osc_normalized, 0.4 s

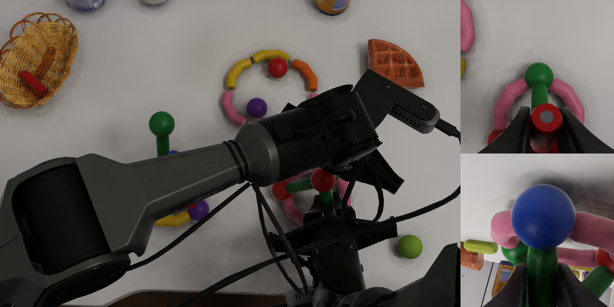R 209 -124 52, 77 -4 -63, -11 97 -20, 17. L 256 -132 130, 25 -18 -95, -60 -80 0, 16. Camera -2 4 805, 36 1 -93, 2 -100 -1

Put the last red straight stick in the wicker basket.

[0.002, -0.003, 0.000, 0.002, 0.000, -0.004, 0.90, 0.055, -0.038, 0.126, 0.000, 0.000, 0.000, 0.91]
